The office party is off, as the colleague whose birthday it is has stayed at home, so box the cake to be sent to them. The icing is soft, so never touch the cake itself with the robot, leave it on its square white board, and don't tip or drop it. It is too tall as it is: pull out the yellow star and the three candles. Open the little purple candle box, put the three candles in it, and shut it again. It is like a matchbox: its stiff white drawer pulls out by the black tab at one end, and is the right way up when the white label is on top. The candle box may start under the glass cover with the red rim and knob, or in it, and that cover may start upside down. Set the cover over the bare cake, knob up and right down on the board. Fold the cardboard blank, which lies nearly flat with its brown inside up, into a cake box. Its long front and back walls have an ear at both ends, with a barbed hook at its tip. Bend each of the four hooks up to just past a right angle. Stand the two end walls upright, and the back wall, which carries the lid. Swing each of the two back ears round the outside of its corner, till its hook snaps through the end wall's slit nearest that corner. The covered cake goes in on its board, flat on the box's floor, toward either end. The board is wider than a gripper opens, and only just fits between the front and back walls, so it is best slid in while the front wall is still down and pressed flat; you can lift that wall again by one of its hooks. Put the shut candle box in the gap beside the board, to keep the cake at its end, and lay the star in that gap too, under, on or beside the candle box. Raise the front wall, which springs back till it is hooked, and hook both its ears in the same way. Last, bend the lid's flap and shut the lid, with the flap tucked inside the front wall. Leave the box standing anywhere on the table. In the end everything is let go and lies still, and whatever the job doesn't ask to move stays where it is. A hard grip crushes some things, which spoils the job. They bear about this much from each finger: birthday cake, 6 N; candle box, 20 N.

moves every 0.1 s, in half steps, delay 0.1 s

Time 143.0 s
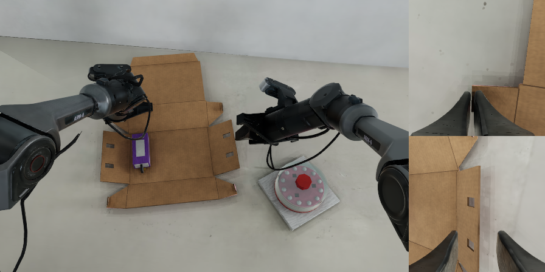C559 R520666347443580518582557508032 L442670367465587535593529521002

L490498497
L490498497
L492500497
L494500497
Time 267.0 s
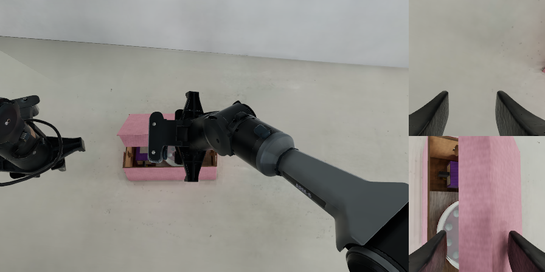C559 R484649338461582541502456590051 L426644318496599514597500525039

R498548464485498495500
R498552464485498495500
R498552464485498495500
R499548466485498495500
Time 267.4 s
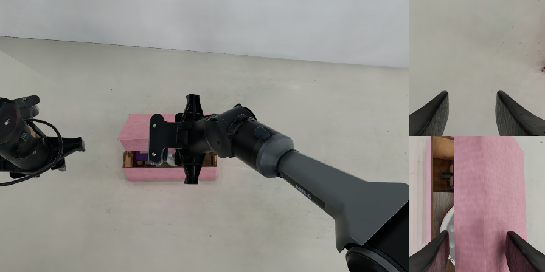C559 R484650337460582541502457590048 L426644318496599514597500525039

R499544468485498493500
R499542468487496493500
R499540468487496493500
R499540470487496493500
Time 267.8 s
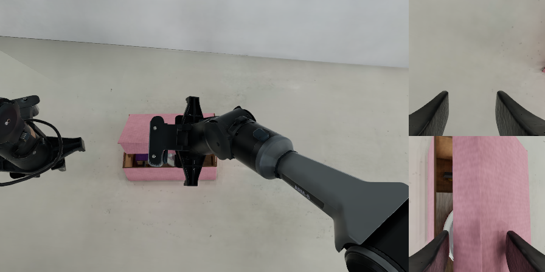C559 R484652337460583540502457590047 L426644318496599514597500525039

R499534472489498495500
R500522480492498497500
R501512486
R501504492
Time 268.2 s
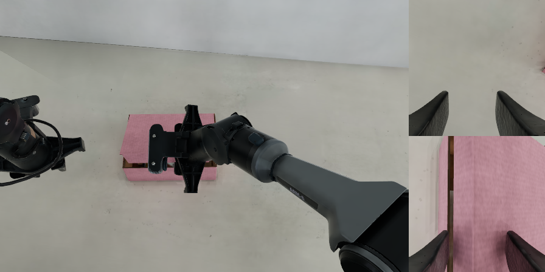C559 R484656334461585536501461592047 L426644318496599514597500525039

R502502496
hold
hold
R502500498500500500490
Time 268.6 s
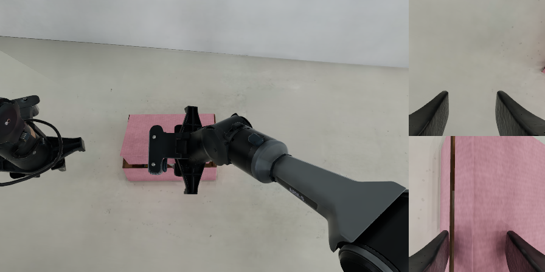C559 R483656334461585536500461592047 L426644318496599514597500525039

R500500498500500500490
R500498502500500500486
R500496504502502500491
R501496506502502502487
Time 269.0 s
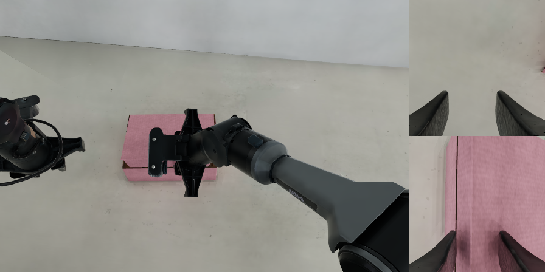C559 R484657332462586534500463593033 L426644318496599514597500525039

R499494506502502502490
R499494506502500502494
R501494508
R501500506
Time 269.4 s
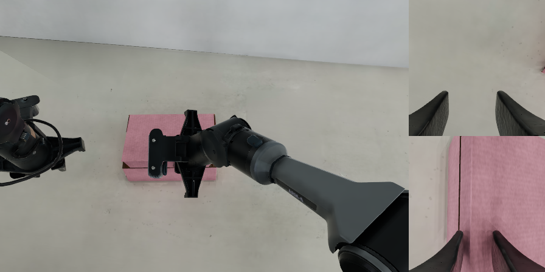C559 R484657332462586534499463593023 L426644318496599514597500525039

R501504506
R500508504
R500512504
R500516504
R500518504
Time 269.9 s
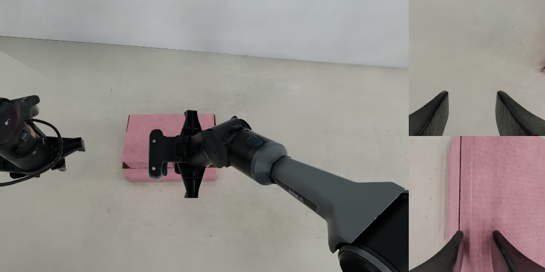C559 R484658332462586534499463593023 L426644318496599514597500525039

R500518504
R500516504
R500516504
R500516504
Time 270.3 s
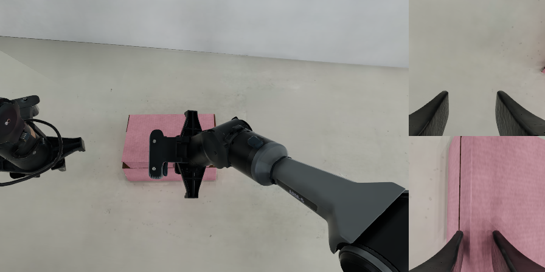C559 R484658332461586534499463593023 L426644318496599514597500525039

R500520498502502500510
R501524492502502500510
R501528488500502500518
R503528486500502498512
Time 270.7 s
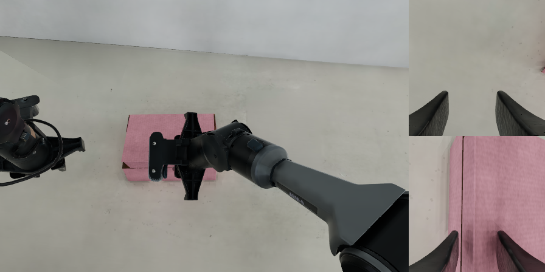C559 R483658331461585535500462592034 L426644318496599514597500525039

R503534490500502498506
R504536496
R504538496
R503542494
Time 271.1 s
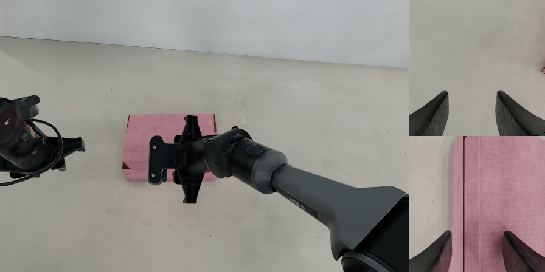C559 R483659330460584537501460592043 L426644318496599514597500525039

R505546493495498494500
R505550493495498494500
R505548493493500495500
R507546491493500495500
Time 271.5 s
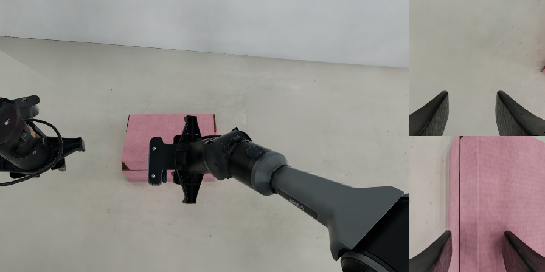C559 R483659331459583538501459591043 L426644318496599514597500525039

R509546491493500495500
R509548491491500495500
R509546489491500493500
R509546489491500493500
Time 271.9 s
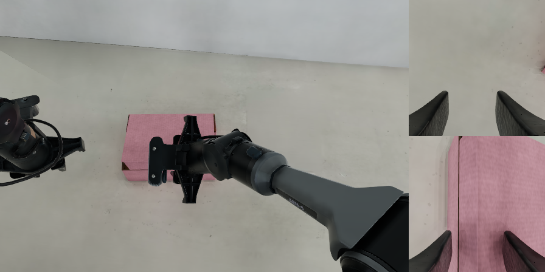C559 R482659331458583538501458591043 L426644318496599514597500525039

R509546489491500493500
R509546489491500493500
R509532491491500493500
R507516493491500493500
R508504495491500493500
R506490497493502493500
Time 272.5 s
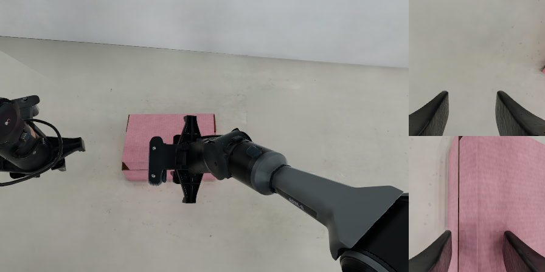C559 R482659331459583538501459591043 L426644318496599514597500525039

R506490501495500494493
R505492506496500496493
R503492510498500498489
R501492512500500500492
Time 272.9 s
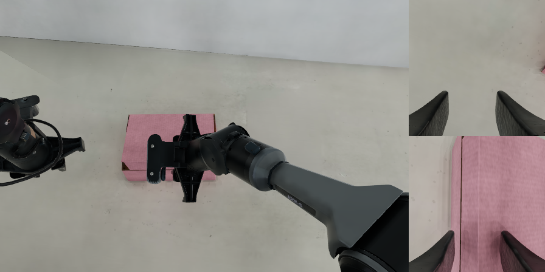C559 R483658330461585535500462593036 L426644318496599514597500525039

R501492514502500500488
R501492514502500500491
R501494512500500500495
R501496510
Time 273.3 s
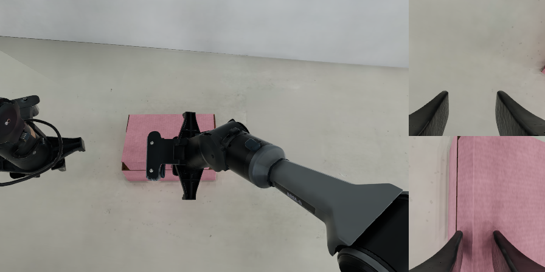C559 R483658331461585535500462593024 L426644318496599514597500525039

R501496510
R501496510
R503496508
R503496508
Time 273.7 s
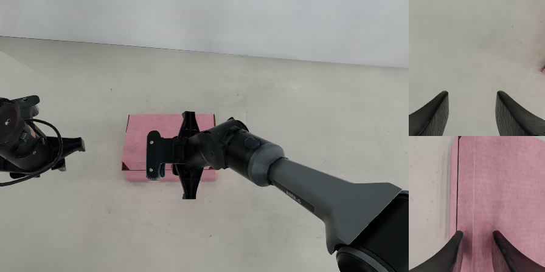C559 R483658331462586534499463593023 L426644318496599514597500525039

R503498508
R503498506
R503498506
R503498506
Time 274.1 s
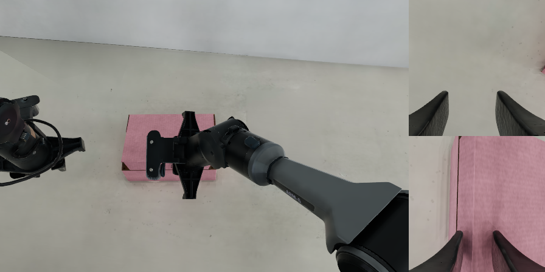C559 R483658331462586533499464593023 L426644318496599514597500525039

R503498506
R501498506
R501498506
R500498504
R500498504
R500498504
R500498504
R500498504
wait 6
R500500504
R501500508
R499500510
R499500512
R499500506
hold
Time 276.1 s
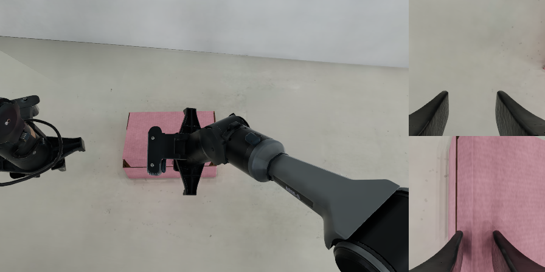C559 R483658333462586534500463593023 L426644318496599514597500525039

R498504498
R498506498
R498508496
R498512496
R498516496
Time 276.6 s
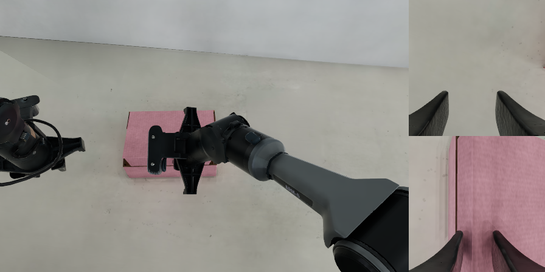C559 R483658334462586534500463593023 L426644318496599514597500525039

R498518496
R498518496
R499516494
R499516492
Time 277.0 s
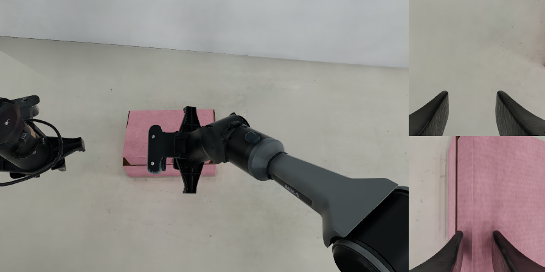C559 R483658334461585535500462593023 L426644318496599514597500525039

R499516492
R501516492
R501516492
R501516492
R501514490
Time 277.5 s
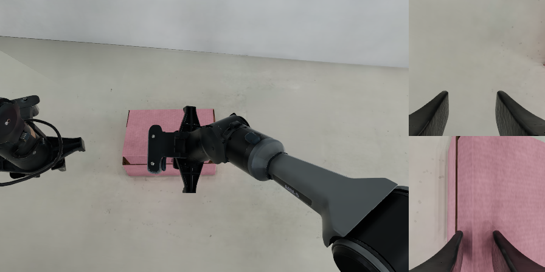C559 R483658335461585535500461592023 L426644318496599514597500525039

R501514490
R501516490
R501516492
R501516492498500498494
R501516492498500498494
R501516492496500496492
R501514490496498496494
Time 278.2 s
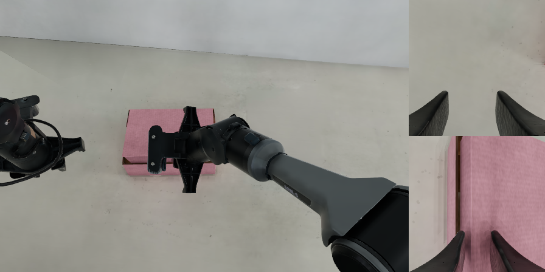C559 R483659335461585536500461592020 L426644318496599514597500525039

R501512490496498498495
R501508490
R503508492
R501508492
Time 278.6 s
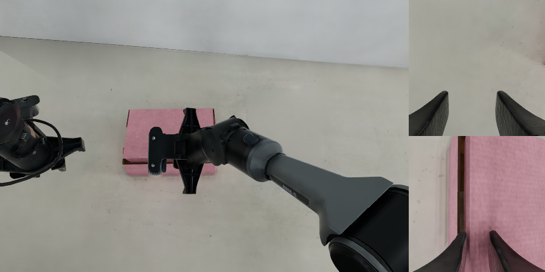C559 R483660335461585536500461592017 L426644318496599514597500525039

R501506492
R501506492
R501506492
R501504494
R501504494
R501502494
R501502494
R502502496
hold
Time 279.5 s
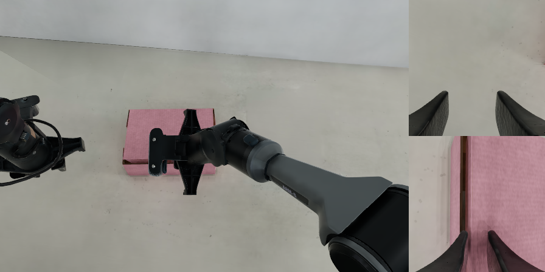C559 R483660335461585535500462592015 L426644318496599514597500525039

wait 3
R500500498500500498515
R500498498500500498515
R498498500502500500525
R496494502504500502517
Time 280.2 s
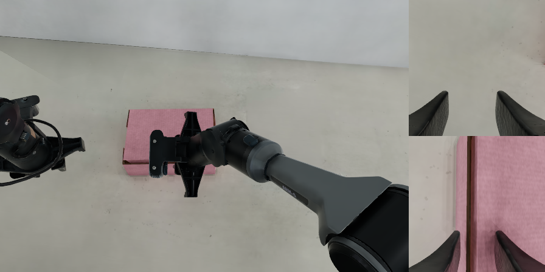C559 R483662333462586533499464593032 L426644318496599514597500525039

R496498502504500502509
R494502503
R494508503
R494512501
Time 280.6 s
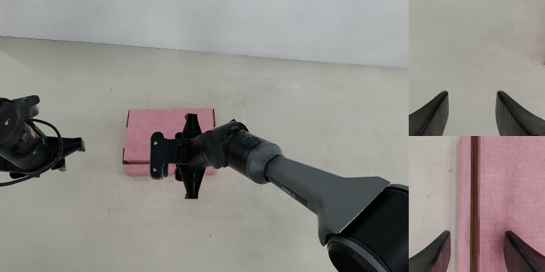C559 R484663333462586533499464593045 L426644318496599514597500525039

R496512500
R496516500
R496520498
R496520496
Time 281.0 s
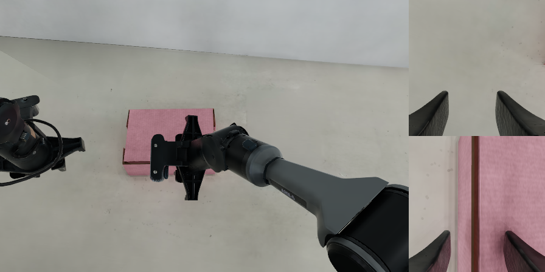C559 R484664333462586534500463593045 L426644318496599514597500525039

R498518496
R500516496
R500516496
R499516494
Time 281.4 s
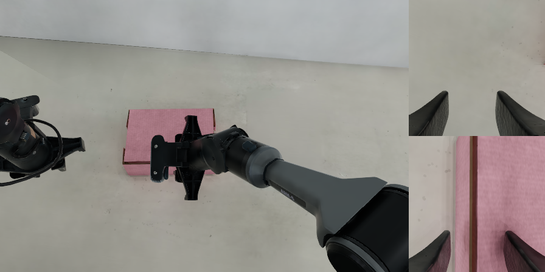C559 R483664333461585536500461592045 L426644318496599514597500525039

R499516494
R499516494
R502516496
R502514496
R500514498498500498495
R500514498498500498495
R500512500498500498492
R502512502496500498494
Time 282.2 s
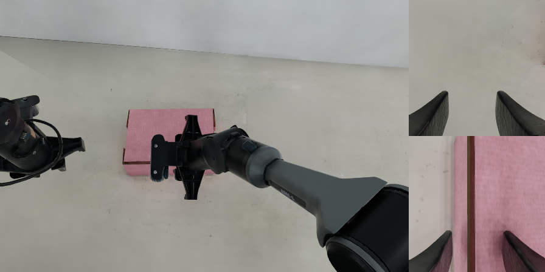C559 R483664334461584537501460592041 L426644318496599514597500525039

R502512502496498496491
R500510502496498498493
R498510502496498498490
R498510502496498498493
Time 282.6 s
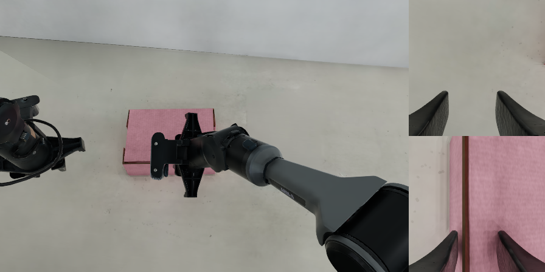C559 R483663335460584537501460592031 L426644318496599514597500525039

R500512500496500496495
R500512498
R500514498
R500514496
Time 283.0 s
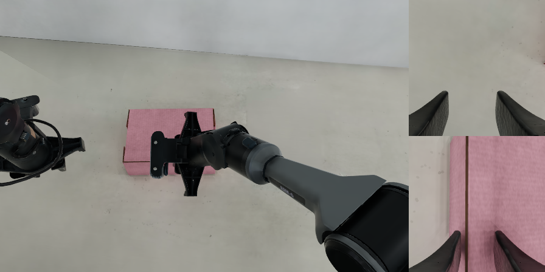C559 R483663335460584536500460592027 L426644318496599514597500525039

R500514496
R500514498
R502514498
R502514498
R499510494496500498507
R499508490496500498507
R499504488496500498513
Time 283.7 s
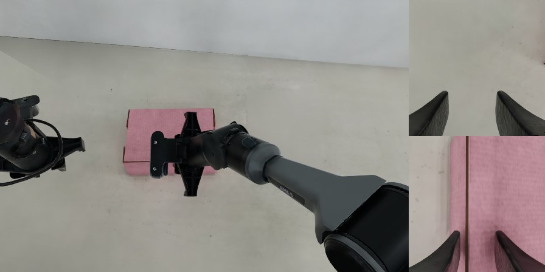C559 R483663335461585536500461592030 L426644318496599514597500525039

R501500488496500498509
R500474484498500498505
R500446480
R508426479
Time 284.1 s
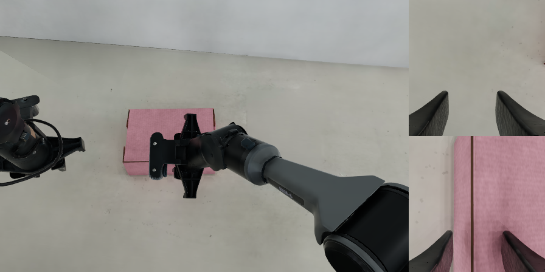C559 R483663333462586534500463593041 L426644318496599514597500525039

R510406483
R531406493507506505500
R552414495509512505500
R548436499509512505500
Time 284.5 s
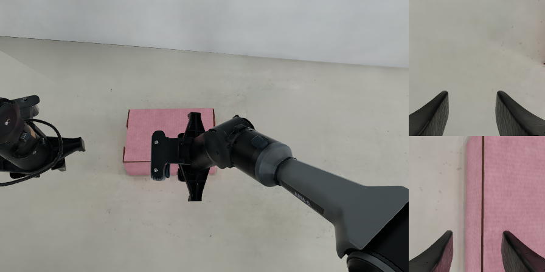C559 R487655329464588532500466594041 L426644318496599514597500525039

R560452502509514505500
R570458501509514505500
R575460503509514505500
R575458507511514507500
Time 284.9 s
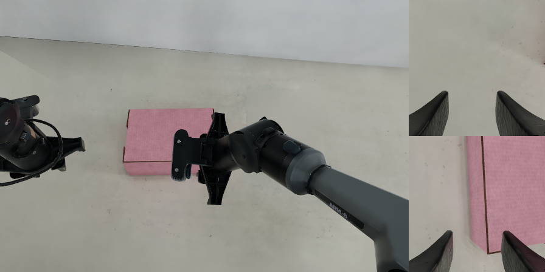C559 R498652326468589533506467594041 L426644318496599514597500525039

R577458507513514507500
R571458507513514507500
R573460505513514507500
R573462505511514507500
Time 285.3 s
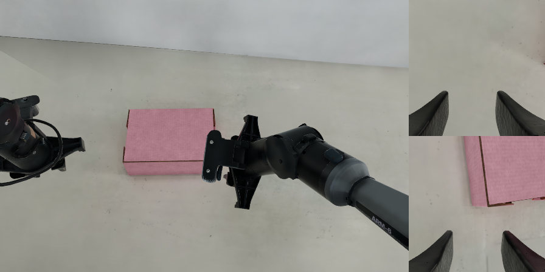C559 R512651324471589536513467593041 L426644318496599514597500525039

R569464505511512507500
R547466509513510507500
R537468510513508505500
R533468511513508505500
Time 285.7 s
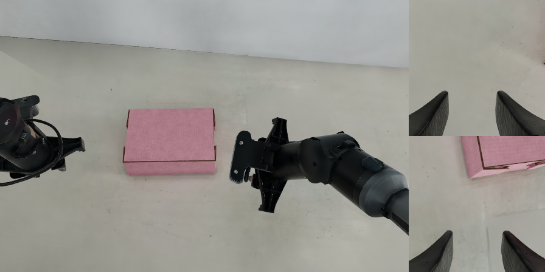C559 R523650323472588537519467592041 L426644318496599514597500525039

R533468511513508505500
R529468511513506505500
R523468514513504505500
R519468514513504505500
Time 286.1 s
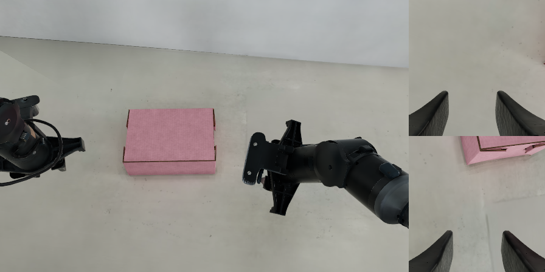C559 R528650322473588539522467592041 L426644318496599514597500525039

R517468512513504505500
R517470512511504505500
R517470512511504505500
R515470513510504503500
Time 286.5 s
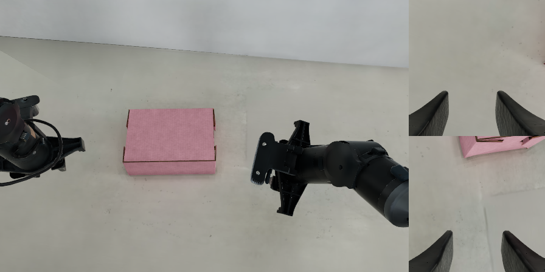C559 R531650322473588539524466591041 L426644318496599514597500525039

R507470511510504503500
R503472510510502503500
R501472510510502503500
R501472510510502503500
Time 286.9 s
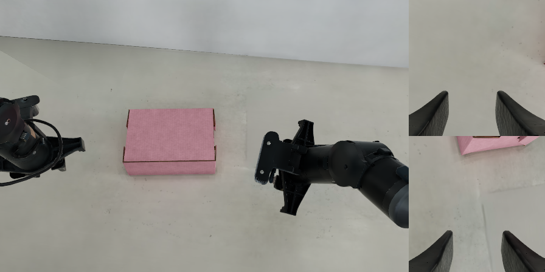C559 R533649322473588540525466591041 L426644318496599514597500525039

R501472512510502503500
R501472514510502503500
R501478512508502501500
R499482510506500501500
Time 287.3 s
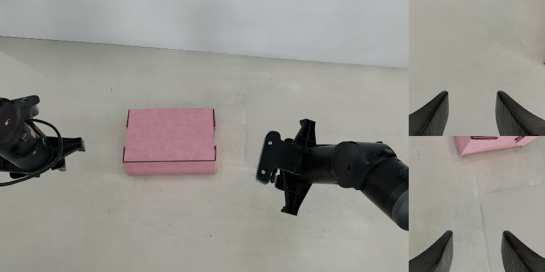C559 R533648322473587541525465590041 L426644318496599514597500525039

R499488510
R499490508
R499494506
R498496502
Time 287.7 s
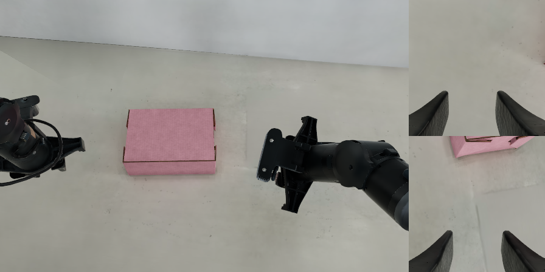C559 R533646323473586543526463589041 L426644318496599514597500525039

hold
hold
hold
hold
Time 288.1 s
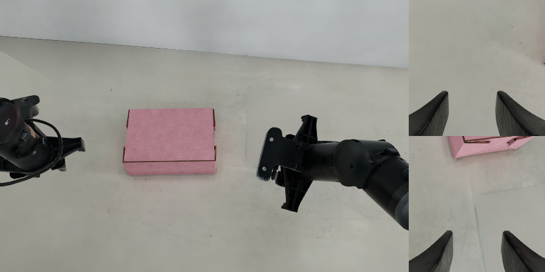C559 R533646323473586544526463589041 L426644318496599514597500525039

hold
hold
hold
hold
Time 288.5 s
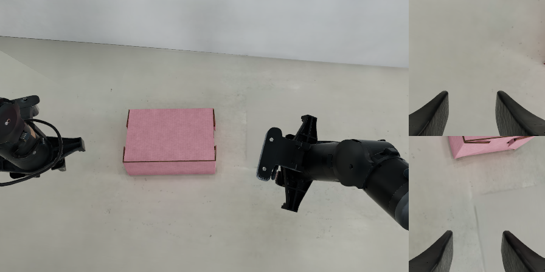C559 R533646323473586544526463589041 L426644318496599514597500525039

hold
hold
hold
hold
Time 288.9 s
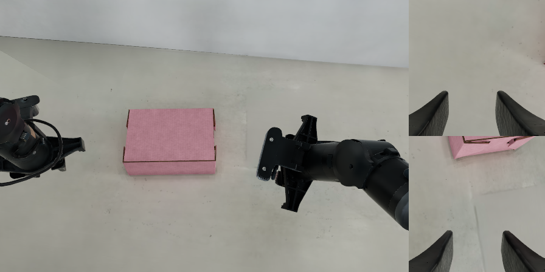C559 R533646323473586544526463589041 L426644318496599514597500525039

done
